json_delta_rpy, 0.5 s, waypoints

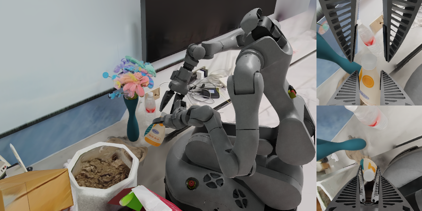R 382 -36 220, 26 47 -84, -70 -51 -50, 55. L 407 -4 150, 68 -39 -62, -72 -49 -49, 61. Camera -94 1233 1180, 31 -76 -56, -92 -38 0

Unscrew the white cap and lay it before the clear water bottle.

{"right": {"position": {"x": 3.3, "y": 1.9, "z": -5.5}, "rotation": {"roll": -0.1, "pitch": -0.1, "yaw": -0.4}, "grip": 0.47}, "left": {"position": {"x": -1.0, "y": -0.9, "z": 1.9}, "rotation": {"roll": 0.1, "pitch": 0.0, "yaw": 0.4}, "grip": 0.17}}
